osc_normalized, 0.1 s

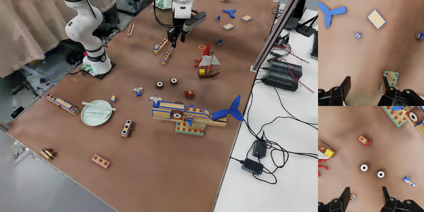R 551 -446 359, -2 4 -100, -32 -95 -3, 60. L 514 422 409, -9 -4 -100, 33 -94 1, 59. Camera 838 -1160 901, -28 50 -82, 88 48 -1

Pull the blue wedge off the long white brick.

[-0.044, 0.043, -0.030, 0.005, 0.005, -0.051, -0.36, -0.026, -0.054, -0.031, -0.005, 0.005, 0.026, -0.34]
